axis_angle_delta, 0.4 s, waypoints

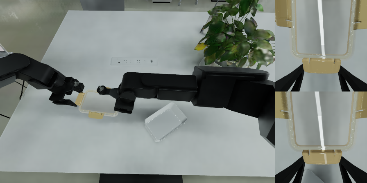R 430 89 105, 3 23 -97, 99 -13 0, 62. L 457 296 104, -3 -31 -95, -99 13 -1, 62. Base. Camera 221 27 593, 49 0 -87, 1 -100 0

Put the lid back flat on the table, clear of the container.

right position: 0.4 -0.3 -3.6; rotation: -0.99 0.02 0.16 0.3; gripper: 5.1
left position: 0.4 -0.3 -3.7; rotation: -0.98 -0.19 -0.05 0.5; gripper: 5.2
base: 0.0 0.0 0.1
